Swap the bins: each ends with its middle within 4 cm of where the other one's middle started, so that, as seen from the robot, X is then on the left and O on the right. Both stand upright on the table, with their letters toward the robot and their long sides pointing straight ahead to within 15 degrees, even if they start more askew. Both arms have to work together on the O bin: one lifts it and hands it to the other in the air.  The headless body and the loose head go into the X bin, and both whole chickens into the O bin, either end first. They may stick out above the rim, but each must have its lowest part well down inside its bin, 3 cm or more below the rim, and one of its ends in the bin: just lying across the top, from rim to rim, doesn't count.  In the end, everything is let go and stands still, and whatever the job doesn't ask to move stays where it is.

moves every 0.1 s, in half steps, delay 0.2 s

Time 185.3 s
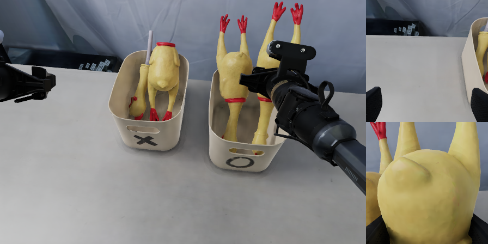C552 R550613377511548587598507484070 L424596355509565575599498490088

R506522503
R504516504
R504512502
R502510502
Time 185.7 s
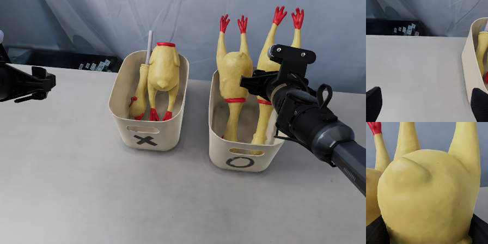C552 R551615377511549587598508483070 L424596355509565575599498490088

R502510502
R502510502
R502508502
R502506502
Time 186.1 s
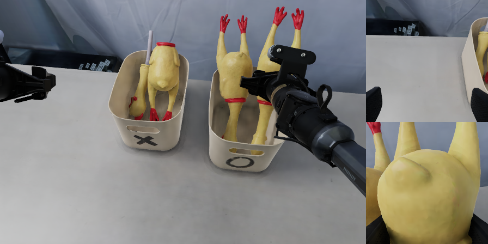C552 R551616377511549586598508483070 L424596355509565575599498490088

hold
hold
hold
R502502500500500498520
R502502500500500498520
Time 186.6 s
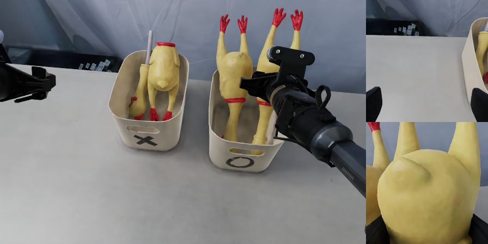C552 R551616377511549586598507483070 L424596355509565575599498490088

R502502500500500500516
R500502500
hold
hold
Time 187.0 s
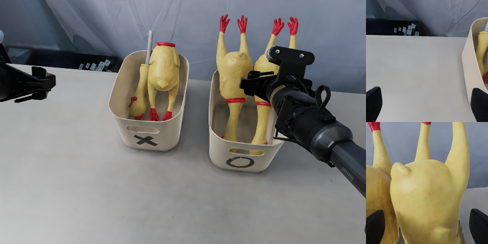C552 R551616377511549586598507483088 L424596355509565575599498490088

hold
R501496494
R503490488498498498500
R508476469496496496500
R515462452493492495500
R521452439494492497500
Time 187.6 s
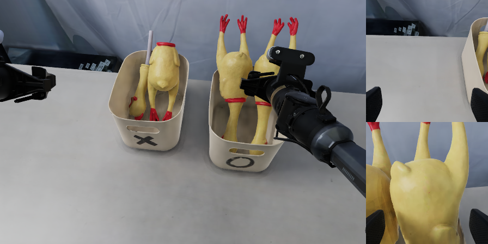C552 R551616376511550586598506483088 L424596355509565575599498490088

R527450434494490497500
R526454433494488497500
R526456433495488495500
R525458435496488496500
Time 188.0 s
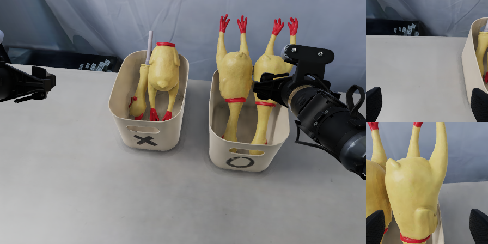C552 R556609367510553584599503486088 L424596355509565575599498490088

R525458435496488496500
R528458432495488495500
R528462430496488496500
R518474450496492496500
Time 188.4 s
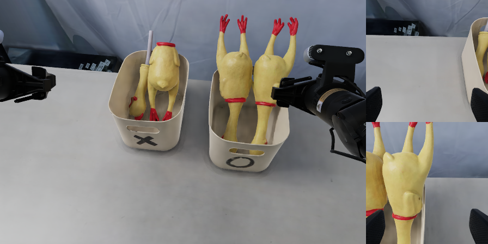C552 R561602356506556583600501492088 L424596355509565575599498490088

R515478458498492496500
R514480460498492498500
R515480460498492498500
R512480466498492500500
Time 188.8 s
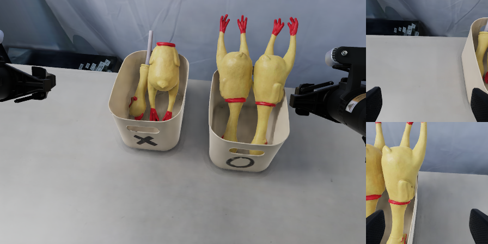C552 R565597348504558582600499496088 L424596355509565575599498490088

R509484473
R505488477500496500500
R504490481500496500500
R504488481
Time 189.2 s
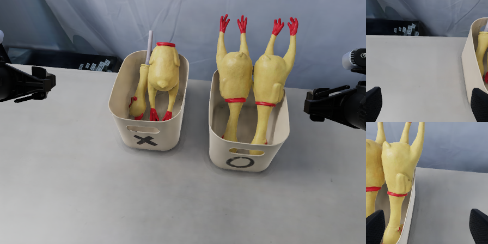C552 R568595343502559581600498499088 L424596355509565575599498490088

R506488483500496500500
R504490481
R502490486500496500500
R501494490
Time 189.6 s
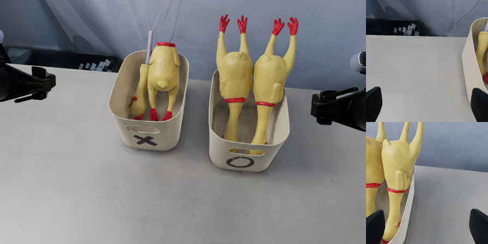C552 R569593340501559580600498501088 L424596355509565575599498490088

R499496494
R498494496
R496494496
R496494496
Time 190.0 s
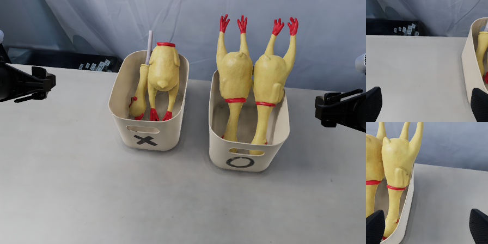C552 R570593339500560580600498502088 L424596355509565575599498490088

R498496498
hold
hold
hold
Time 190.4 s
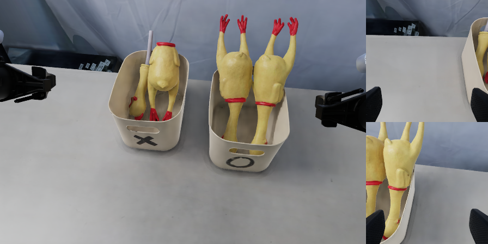C552 R570592339499560580600498502088 L424596355509565575599498490088

hold
hold
hold
hold
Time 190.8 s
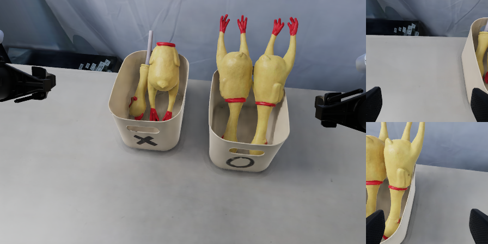C552 R569592339499560580600498502088 L424596355509565575599498490088

hold
hold
hold
hold
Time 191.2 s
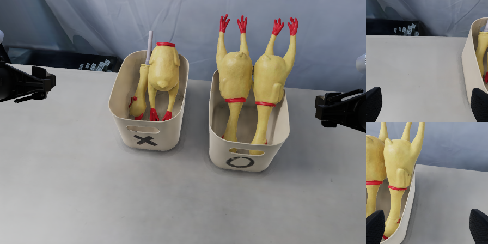C552 R569592339499560580600498502088 L424596355509565575599498490088

hold
hold
hold
hold
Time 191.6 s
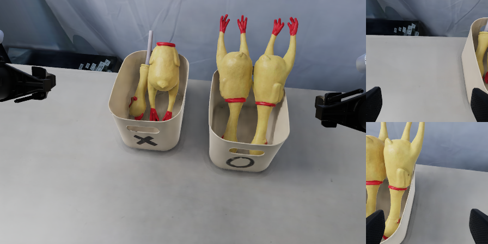C552 R570592339499560580600498502088 L424596355509565575599498490088

done
